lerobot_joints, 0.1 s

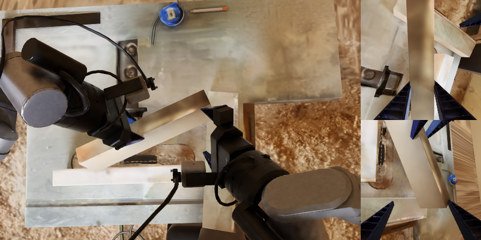R joints -93 -57 90 -137 -35 55 -66, 352 19 175, 44 53 -73, 85 1 52, 102. L joints -60 64 -42 -92 102 87 114, 361 166 161, -15 -42 -89, -87 -37 32, 40. Camera 305 -5 873, 11 11 -99, 0 -99 -11
{"right_j1.pos": -92.7, "right_j2.pos": -57.2, "right_j3.pos": 90.1, "right_j4.pos": -136.8, "right_j5.pos": -35.4, "right_j6.pos": 54.8, "right_j7.pos": -65.6, "right_grip.pos": 99, "left_j1.pos": -59.6, "left_j2.pos": 63.8, "left_j3.pos": -42.2, "left_j4.pos": -92.5, "left_j5.pos": 101.6, "left_j6.pos": 87.5, "left_j7.pos": 113.6, "left_grip.pos": 38}

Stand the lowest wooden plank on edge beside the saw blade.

{"right_j1.pos": -94.8, "right_j2.pos": -53.1, "right_j3.pos": 85.5, "right_j4.pos": -133.9, "right_j5.pos": -46.8, "right_j6.pos": 61.6, "right_j7.pos": -55.6, "right_grip.pos": 100, "left_j1.pos": -52.4, "left_j2.pos": 73.1, "left_j3.pos": -40.2, "left_j4.pos": -105.7, "left_j5.pos": 97.5, "left_j6.pos": 82.3, "left_j7.pos": 123.9, "left_grip.pos": 22}
